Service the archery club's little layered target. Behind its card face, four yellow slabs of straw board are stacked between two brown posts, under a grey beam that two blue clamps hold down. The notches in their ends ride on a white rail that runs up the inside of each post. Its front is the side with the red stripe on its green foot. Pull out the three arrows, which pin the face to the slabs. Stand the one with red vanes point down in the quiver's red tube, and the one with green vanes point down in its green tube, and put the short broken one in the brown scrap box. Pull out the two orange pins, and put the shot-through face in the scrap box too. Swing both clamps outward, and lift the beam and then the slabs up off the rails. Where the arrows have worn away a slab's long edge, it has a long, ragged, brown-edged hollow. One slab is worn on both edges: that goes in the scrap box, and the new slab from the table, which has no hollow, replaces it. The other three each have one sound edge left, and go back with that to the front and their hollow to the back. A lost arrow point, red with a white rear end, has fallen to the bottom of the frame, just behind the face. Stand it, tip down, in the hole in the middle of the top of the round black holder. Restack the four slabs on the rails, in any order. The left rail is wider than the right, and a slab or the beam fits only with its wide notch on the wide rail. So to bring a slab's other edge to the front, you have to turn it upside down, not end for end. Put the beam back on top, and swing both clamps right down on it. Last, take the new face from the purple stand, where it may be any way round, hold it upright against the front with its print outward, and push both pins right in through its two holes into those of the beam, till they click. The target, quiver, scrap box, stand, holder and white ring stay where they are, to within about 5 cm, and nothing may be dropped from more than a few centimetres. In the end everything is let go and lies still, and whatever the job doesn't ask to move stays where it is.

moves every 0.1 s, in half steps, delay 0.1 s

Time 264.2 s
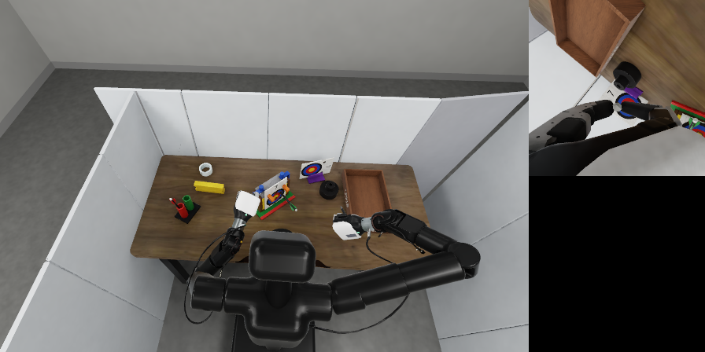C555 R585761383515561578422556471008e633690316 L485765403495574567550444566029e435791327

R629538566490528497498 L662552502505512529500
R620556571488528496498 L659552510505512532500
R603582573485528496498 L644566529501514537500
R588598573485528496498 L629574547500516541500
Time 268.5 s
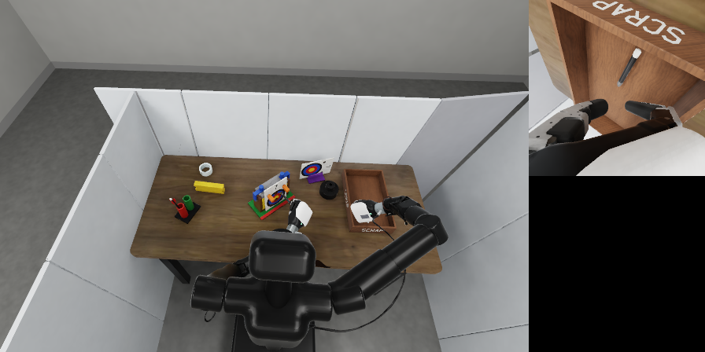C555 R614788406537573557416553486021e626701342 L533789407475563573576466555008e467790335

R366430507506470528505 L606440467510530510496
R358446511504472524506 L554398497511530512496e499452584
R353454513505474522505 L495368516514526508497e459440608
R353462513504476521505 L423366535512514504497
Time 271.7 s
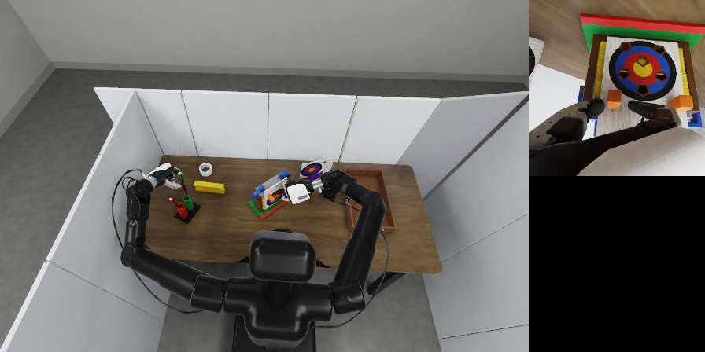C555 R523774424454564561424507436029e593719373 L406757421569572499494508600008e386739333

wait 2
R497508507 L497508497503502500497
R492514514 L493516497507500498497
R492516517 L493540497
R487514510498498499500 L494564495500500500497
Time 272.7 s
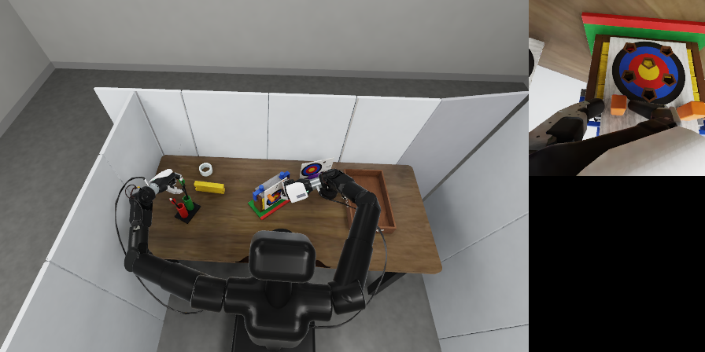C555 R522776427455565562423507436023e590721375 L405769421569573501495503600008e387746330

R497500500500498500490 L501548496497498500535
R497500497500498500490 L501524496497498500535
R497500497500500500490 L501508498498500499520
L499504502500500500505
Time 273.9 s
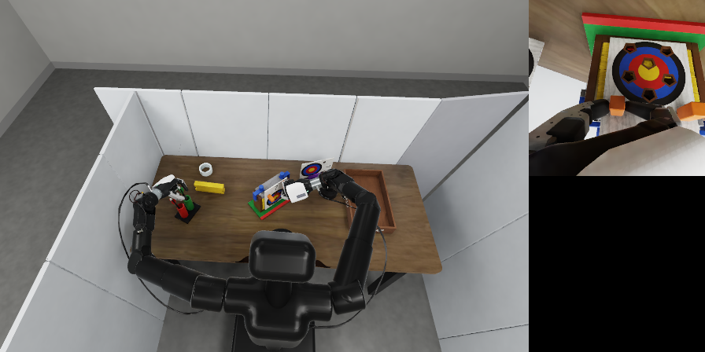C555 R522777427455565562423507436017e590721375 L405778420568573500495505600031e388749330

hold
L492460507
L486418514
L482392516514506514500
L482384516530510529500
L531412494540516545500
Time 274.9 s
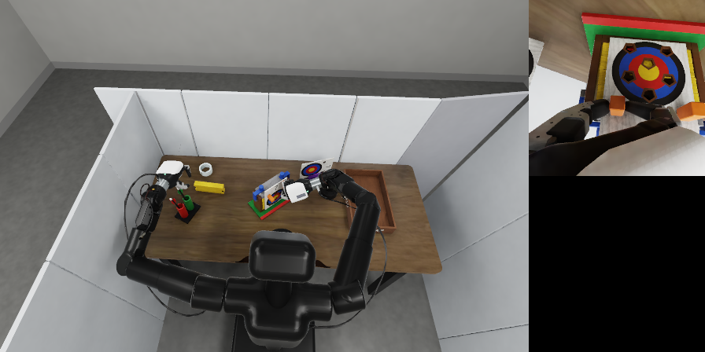C555 R522777427455565561423507436017e590721375 L417751420535591522513472595031e385743326

L657508452525520530500
L659514456523520529500e586622559
L668516458521520522500
L671516460521520519500
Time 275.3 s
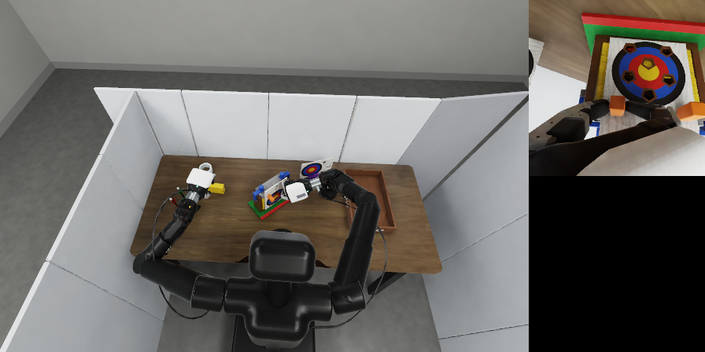C555 R522777427455565561423507436017e590721375 L443754413513592537530461587031e394756332

L668518461521522522500e619582565
L668528463520522523500e635584552
L667534465518522525500
L666542469520522529500
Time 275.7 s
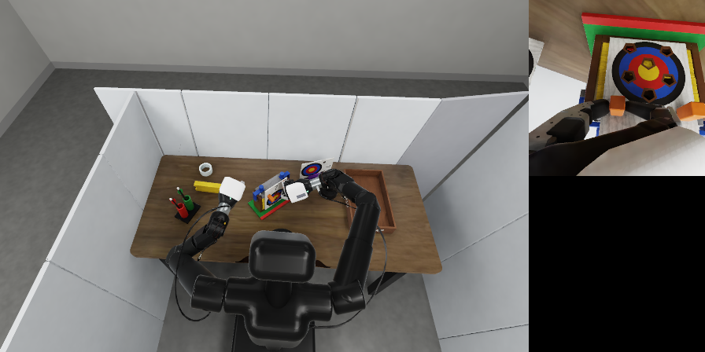C555 R522777427455565561423507436017e590721375 L471756408499585552545454576031e416773342

L662548474522522533500e642578483
L648566488526524541500e613570462
L632578501529524544500
L575574512516516531500
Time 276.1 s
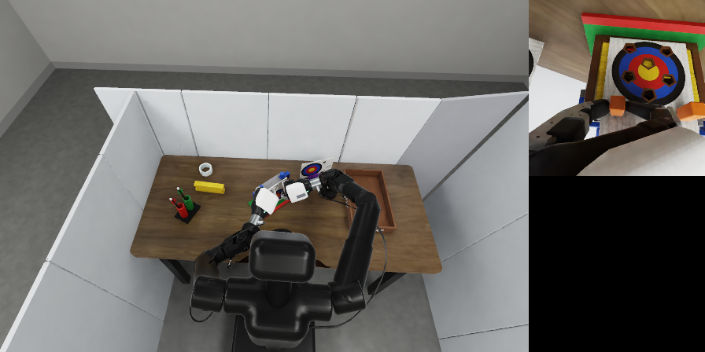C555 R522777427455565561423507436017e590721375 L499762406486568572566452557031e439784342

L527560517503508515500
L494536523
L484526526
L487516516
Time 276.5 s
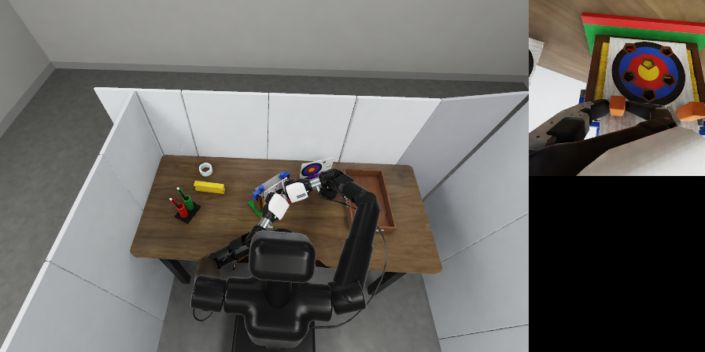C555 R522777427455565561423507436017e590721375 L506771409484562577575457550031e440786340

L489508507e502506491
L496504502e506506492
L497504500
hold
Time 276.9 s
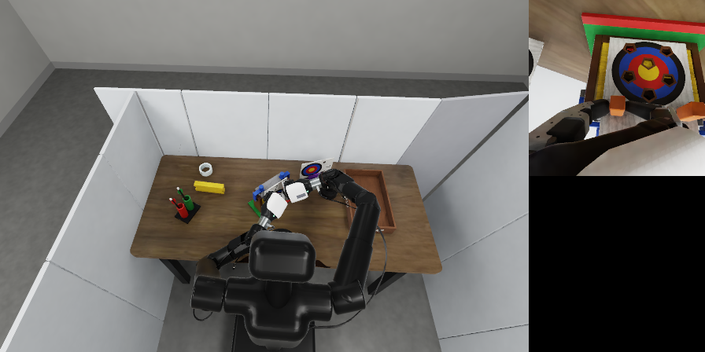C555 R522777427455565561423507436017e590721375 L505773411483562577574457551031e440787339

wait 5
L499506507
L499512514
L497516516
L496514515
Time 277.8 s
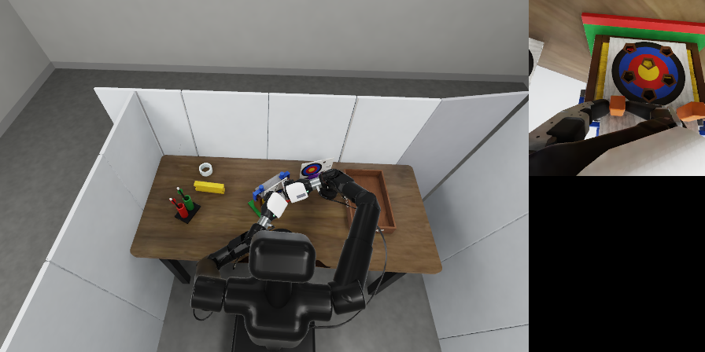C555 R522777427455565561423507436017e590721375 L505774412483562576575457551031e440787339

L495508509
L496504505e505506491
L499500502500500500466e506506489
L499502502498500499466
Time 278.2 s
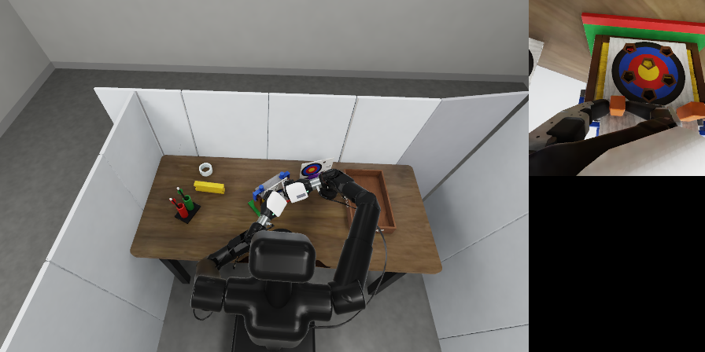C555 R522777427455565561423507436017e590721375 L504776414483562576574457551024e440787339

L500500500500500500487
L500500500500500500487
L500500500500500500487
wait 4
R513498487
R524498473
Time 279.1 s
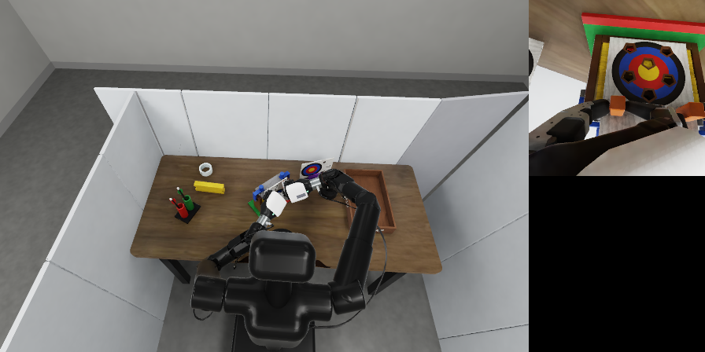C555 R522777427455565562423507436016e591721374 L504776414483563576574457552018e440788338

R526498464
R525500466
R519500469
R517498473
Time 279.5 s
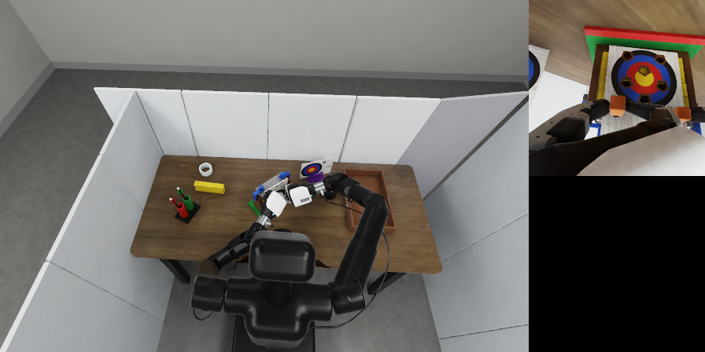C555 R526777421455565561424507436016e597719372 L504776414483563576574457552018e440788338

R517498473
R520498472
R538506453500506503490e558502460
R555512434499512504490e582504440
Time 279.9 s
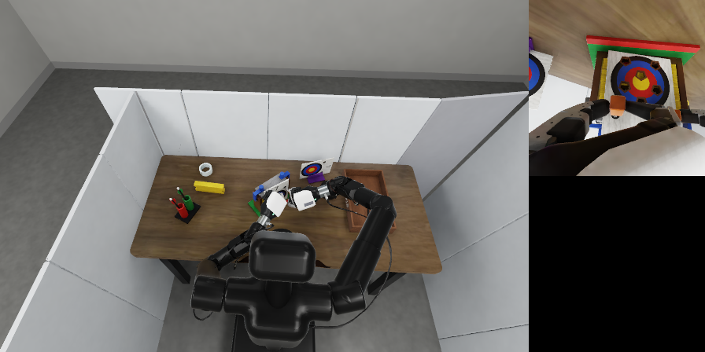C555 R530776416455564562423508436016e603718368 L504776414483563576574457552018e440788338

R575550432495524506490
R585584440494534508490
R569614456491534508490
R552630465489532507490
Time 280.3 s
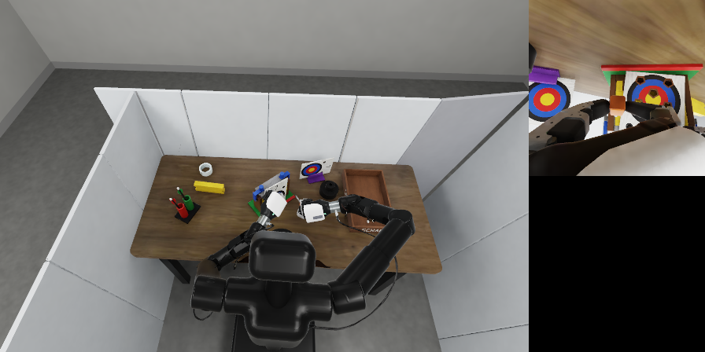C555 R543786406463563569413504450016e616724356 L504776414483563576574457552018e440788338

R526604480495520503490e513594462
R507576485494506501490e504580473
R500552497495504503490
R499544502
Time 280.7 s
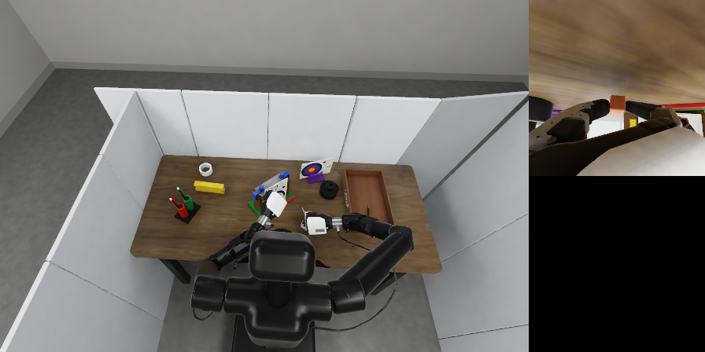C555 R548804402470565569409501460016e620738350 L504776414483563576574457552018e440788338

R498528499500500500524
R498514496500500500524e499520492
R498502499502500501513e502514491
R498502499499500502505
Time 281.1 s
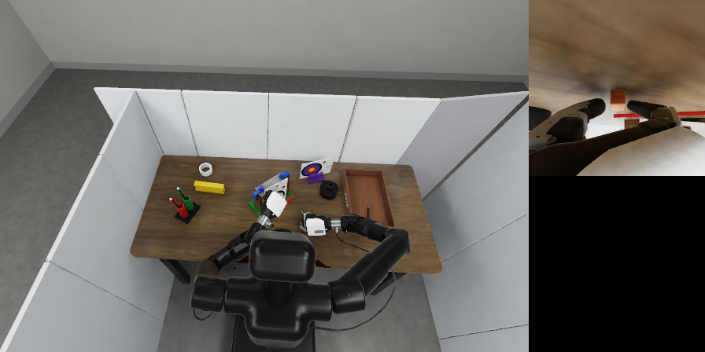C555 R548808402470565570408501460028e618743349 L504776414483563576574457552018e440788338

R500504497
hold
hold
hold
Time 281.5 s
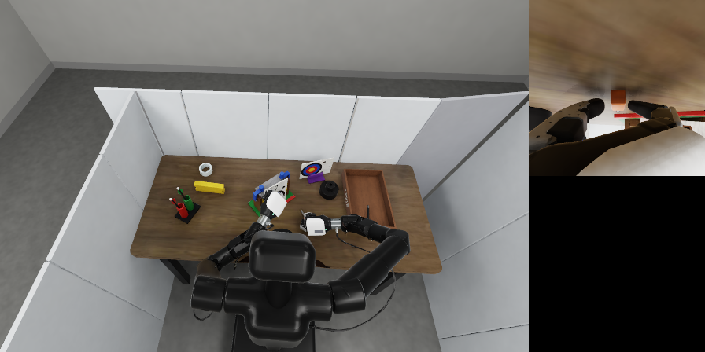C555 R548808402470565570408500460029e619743349 L504776414483563576574457552018e440788338

hold
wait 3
R507464488502502501500
R516430474
R512412479510526516500
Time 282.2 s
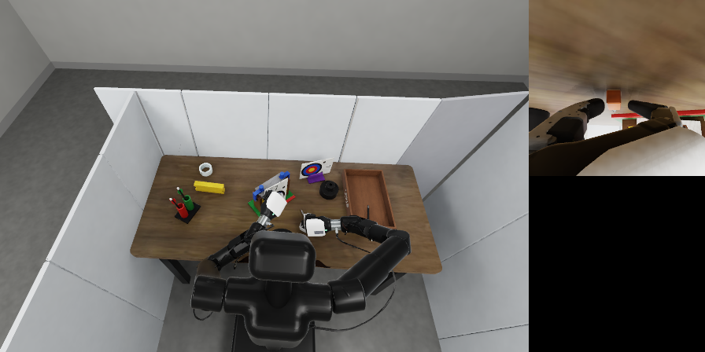C555 R548806400469565569409499459029e620743347 L504776414483563576574457552018e440788338

R504408498517550529500e549516416
R478410508509558543500e526552426
R465416515498560550500
R447410540487560551500
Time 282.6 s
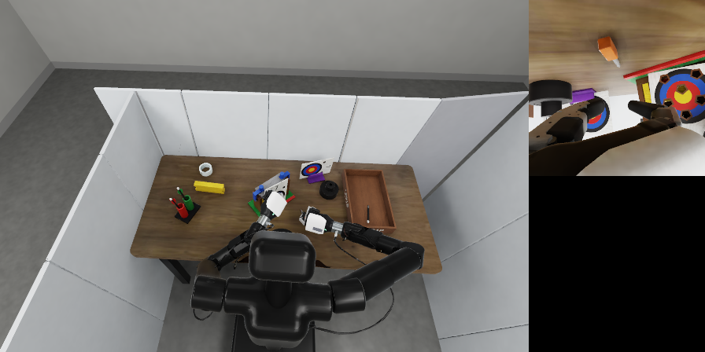C555 R547788402483555582402482491029e626744337 L504776414483563576574457552018e440788338

R430402554480554553500
R417396564473546553496e422582553
R414396572467542553500e398578569
R415400573459536554500
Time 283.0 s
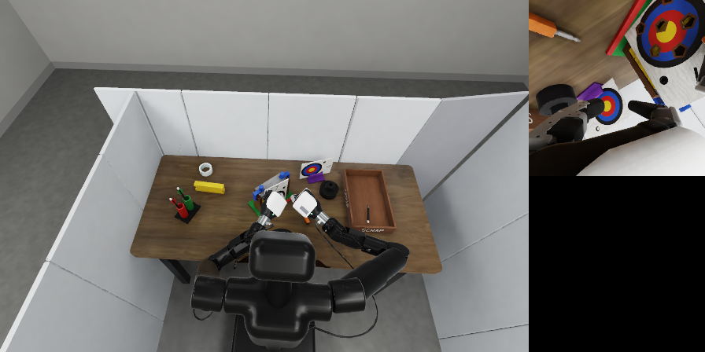C555 R536772414496565575418454535029e616756343 L504776414483563576574457552018e440788338

R418416570452530554500
R426422566451520548500e381510584
R434438560445514549500
R452472544442508543500
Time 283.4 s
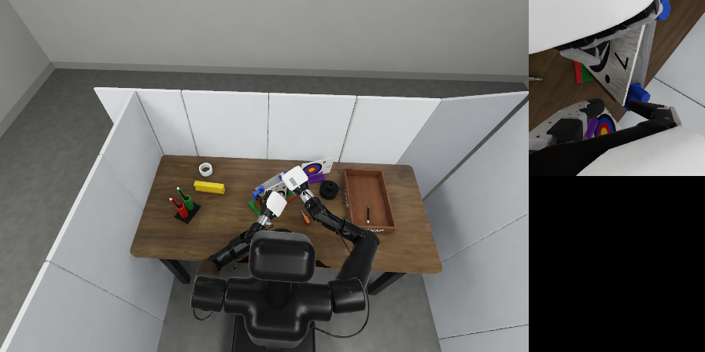C555 R521760426481586547445450567029e595763357 L504776414483563576574457552018e440788338

R465494531442502540500e428506529
R486512517462500525500e445526505
R495524506480500512500
R497536495491500505500
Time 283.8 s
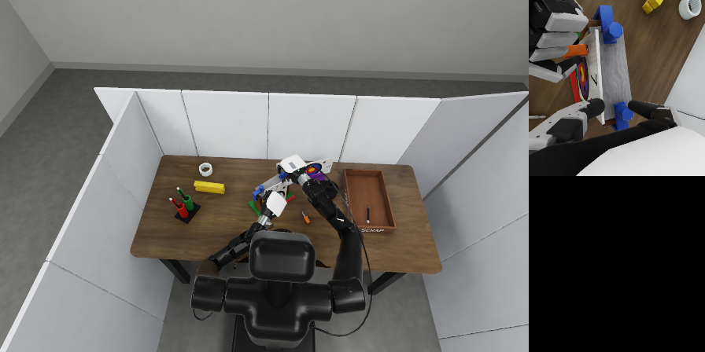C555 R515758431461590520456462582029e583764363 L504776414483563576574457552018e440788338

R495536491e474540479
R498522493e476530486
R497510495
R503504500
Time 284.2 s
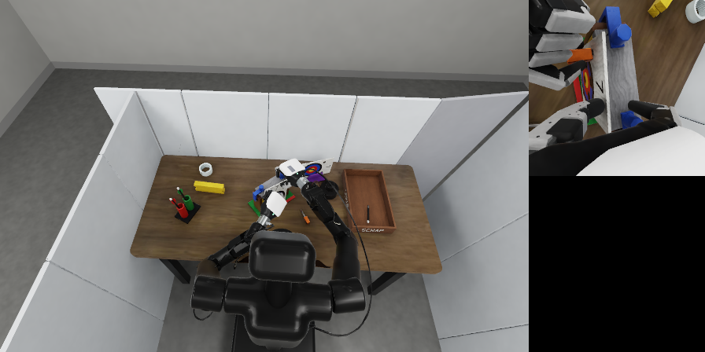C555 R514764430459590517456464582029e579769360 L504776414483563576574457552018e440788338

hold
hold
hold
R498514496
R495524491
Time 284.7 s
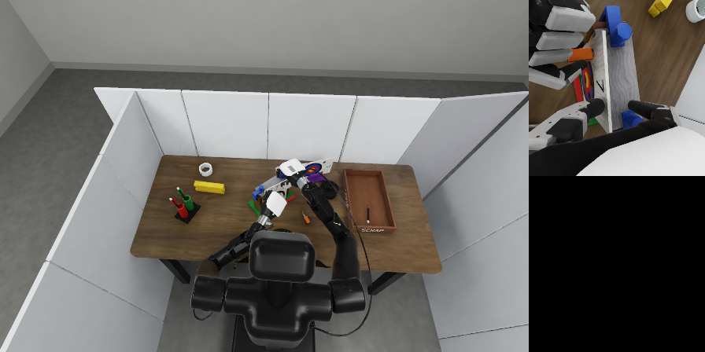C555 R514764430460590517456464582029e579770360 L504776414483563576574457552018e440788338

R493530489500502500500e470536476
R493530489e463542473
R490522490
R498512496496500502500
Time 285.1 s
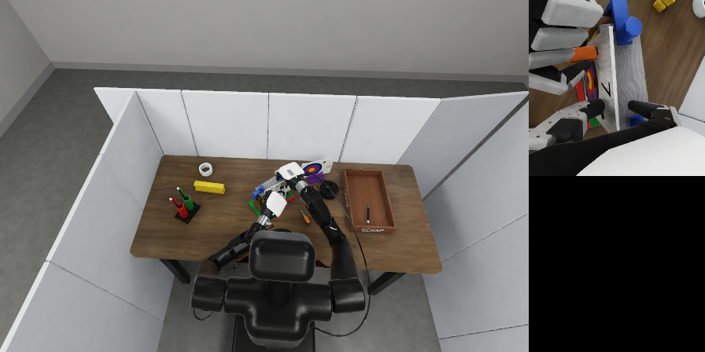C555 R513769428461590518457465583029e575775356 L504776414483563576574457552018e440788338

R503502500497502500473
R500498500500502500473e485508496
Re485508496
R497496500
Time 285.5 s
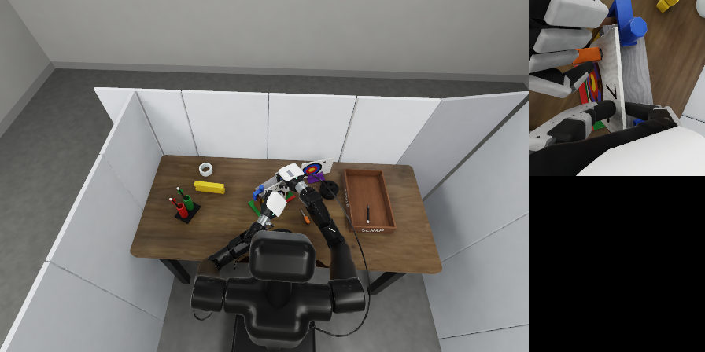C555 R514770428461591517457466584004e574776355 L504776414483563576574457552018e440788338

hold
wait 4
L514502483
L528502466
L534502458
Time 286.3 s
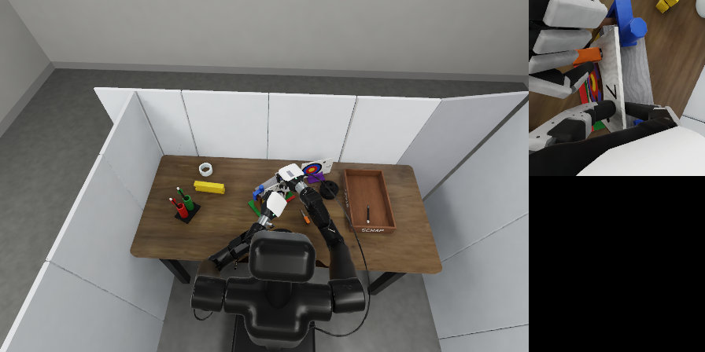C555 R513771428461591517457466584004e572777355 L505776413482562576574457552018e441788337

Re481510495 L533502459
Re477510494 L526502467
L524500470
L528500466
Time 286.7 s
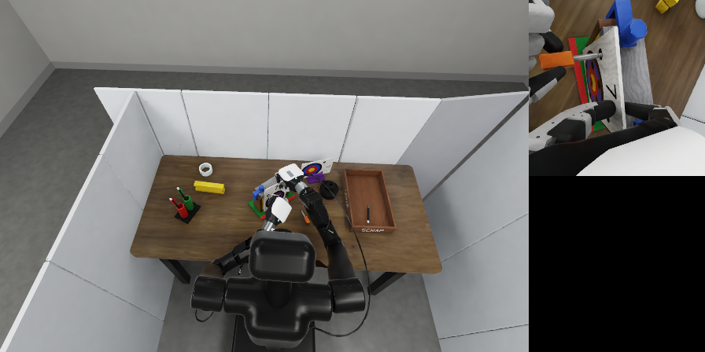C555 R513770428461590517457466584004e570778354 L509776407482562576574457552018e446790334

L531500461
L521496432497520507490
L510492405495538516490
R515484481 L443490418498546522490
